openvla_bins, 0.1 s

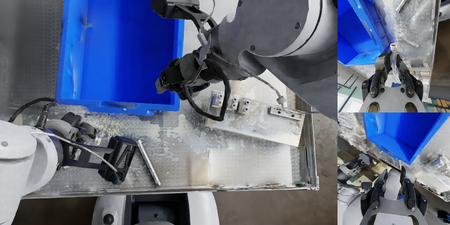R -1 -46 463, -53 20 83, 81 -18 56, 35. L -171 43 499, 4 -9 100, -35 93 10, 10. Camera 694, 5 -8 -100

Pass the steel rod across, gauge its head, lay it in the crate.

128 128 128 128 128 128 74 146 125 127 134 136 155 0
